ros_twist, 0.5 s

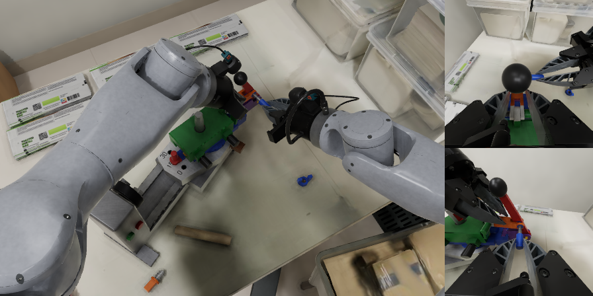R 468 -270 136, 85 20 -49, 23 -97 0, 13. L 509 -217 146, 15 -61 -78, -97 -23 -1, 28. Camera 117 23 809, 41 -21 -89, -47 -89 0

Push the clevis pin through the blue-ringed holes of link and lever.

right_twist: {linear: {x: 0.002, y: 0.003, z: 0.018}, angular: {x: 0.01, y: -0.01, z: 0.00}}
right_gripper: {position: 0.000}
left_twist: {linear: {x: 0.002, y: -0.003, z: -0.003}, angular: {x: 0.00, y: 0.00, z: 0.00}}
left_gripper: {position: 0.027}
